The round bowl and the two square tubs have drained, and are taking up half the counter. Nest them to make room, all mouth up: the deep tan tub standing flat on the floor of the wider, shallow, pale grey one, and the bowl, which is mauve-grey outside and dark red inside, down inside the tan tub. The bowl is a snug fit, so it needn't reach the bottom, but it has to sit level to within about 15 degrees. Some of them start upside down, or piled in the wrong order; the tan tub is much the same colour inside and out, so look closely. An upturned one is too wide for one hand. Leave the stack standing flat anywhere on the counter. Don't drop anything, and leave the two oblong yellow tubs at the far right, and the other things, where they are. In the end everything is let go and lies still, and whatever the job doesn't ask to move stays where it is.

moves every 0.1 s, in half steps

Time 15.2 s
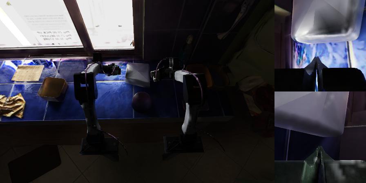C562 R526730415422550539488428569000 L467730418583549528494557418000

R501534484 L516548497
R501544476 L517554491492498502500
R491544473488498499500 L523550483486498501500
R479530481490498499500 L535540484486500501500
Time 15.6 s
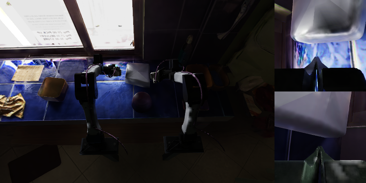C562 R525733414422549539488427568000 L468733419583547530495560420000

R471520486494500500500 L541532484488500501500
R468516490 L539532484488498503500
R483518489492502500500 L525532485488496503500
R489522487490502499500 L523528487488496503500
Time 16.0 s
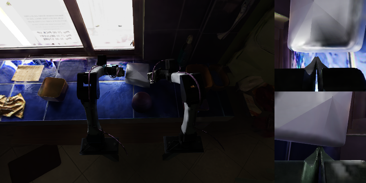C562 R520733414421549538488427567000 L474734418584547529495559419000

R491520489492502500500 L519524489490496505500
R486516491 L523522489492496506500
R486514493 L521522489492498506500
R486514493 L521518489492498504500
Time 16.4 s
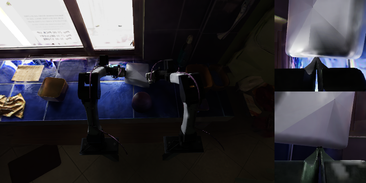C562 R518734413422549538488428569000 L476735418583548528495558419000

R486512495 L521516491494498504500
R482510493 L525516489494498504500
R482510491 L525516485492500504500
R484508491 L523514483492500502500
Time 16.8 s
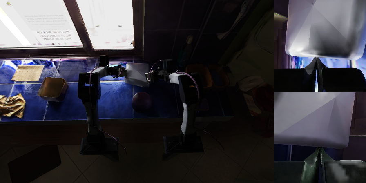C562 R518734414423550540489429569000 L476736419582549530496558419000

R485508489 L523512483492502502500
R485508489 L525512481494502502500
R483506489 L525510483494504502500
R483506489498494502500 L523508483494504500500
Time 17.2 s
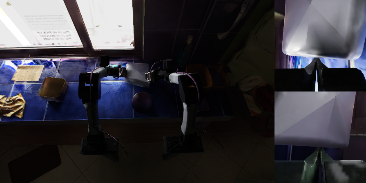C562 R518735414424551540489429569000 L476737418581550531496557418000

R483506489498494502500 L523500485496506498500
R483504489498494502500 L523500485496506496500
R483504489498494502500 L523500485496506496500
R483502489498494502500 L521498485496506496500
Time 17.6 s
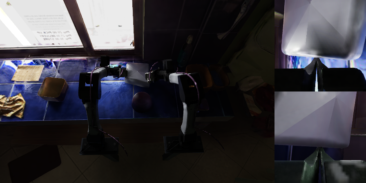C562 R518735414424551540489429569000 L476737418580551531496557418000

R485480489498494502500 L521478485496506496500
R485458489498494504500 L521456485496506496500
R483432489500494504500 L521432489500506496500
R482402495508494504500 L520408499506506494500
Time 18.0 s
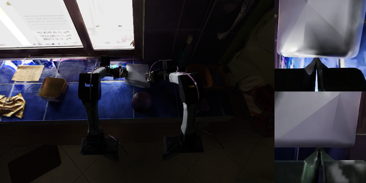C562 R519736412425555537488434575000 L476738414579555527495549413000

R481366485507488514500 L518374493507508484500
R479338477507482524500 L517344485507508476500
R479354485511482525500 L516358497513508477500
R479372481504484532500 L516368495508504470500
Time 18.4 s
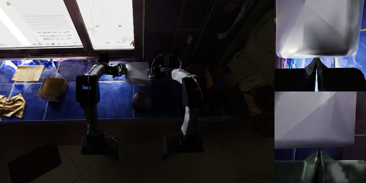C562 R519725409423554534489436576000 L476728410580554524496545411000

R480396469490486534500 L513390485494502466500
R480406459478488537500 L513400475482498461500
R480396463478492539500 L513400475478496461500
R480394467478494539500 L513404475476494461500
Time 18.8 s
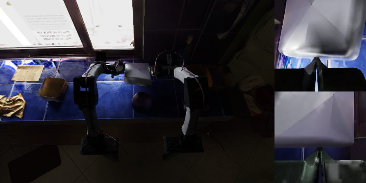C562 R519720404416548525497449586000 L476720405585548522507532405000

R482400469476496537500 L513410475472494462500
R482404469474496537500 L513416475470494462500
R484408469472498537500 L513420475470494462500
R483414475484496529500 L515424487484498469500
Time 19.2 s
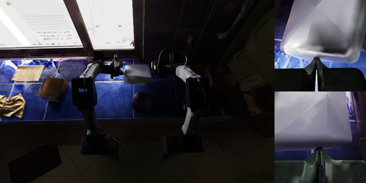C562 R519716402412542521506466594000 L476717401588543520517512402000

R483420481495492522500 L515430491495502476500
R483426485503490518500 L514438495503506480500
R483426489509490517500 L514440499507508482500
R483432489511490515500 L516440499509508484500
